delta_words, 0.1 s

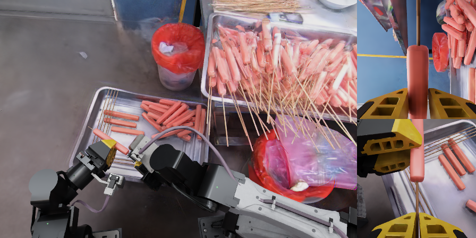R -67 582 188, -68 60 43, 53 -1 85, 1. L -151 586 232, 61 5 79, -5 100 -2, 17. Camera 995, 5 87 48, 100 -6 0

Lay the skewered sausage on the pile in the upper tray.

R right 0 tipaway 0 close 1 L right 3 down 1 near 2 cw 1 close 3
